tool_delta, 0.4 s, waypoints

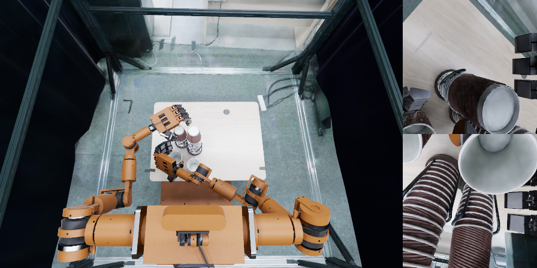R -132 1368 294, 70 54 46, 40 24 -89, 76, tips -130 -43 140, -179 -131 130, -155 -159 128, -132 -186 115. L -130 1231 432, -5 99 -17, 18 17 97, 87, tips -132 50 136, -180 148 125, -155 177 124, -127 200 112. Camera 1463, 1 95 32, 100 -2 0

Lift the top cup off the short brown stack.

R507504490502500499518t501505503i481487495m479484494r481485494 L496505513500500500486t500504497i512490503m512489503r511489503
